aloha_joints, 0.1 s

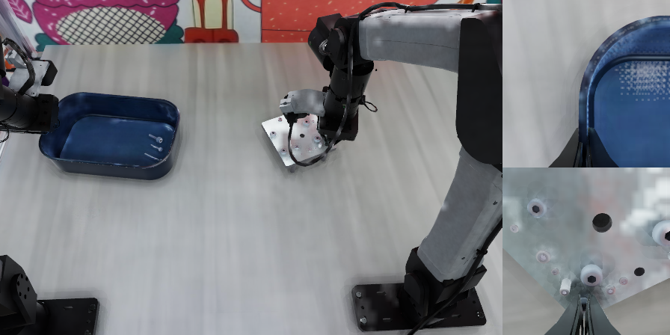R joints 18 105 70 -56 0 -59, 305 -203 52, -2 0 -100, 97 -23 -2, 6. L joints 10 95 51 -21 11 14, 366 333 51, 45 -11 -89, -13 -99 5, 4. Camera -118 -12 636, 53 -5 -85, -5 -100 3
[0.177, 1.661, 0.897, -0.361, 0.183, 0.252, 0.04, 0.308, 1.836, 1.230, -0.983, -0.003, -1.036, 0.06]

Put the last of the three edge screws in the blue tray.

[0.177, 1.661, 0.897, -0.361, 0.183, 0.252, 0.01, 0.308, 1.858, 1.328, -1.061, -0.003, -1.035, 0.00]
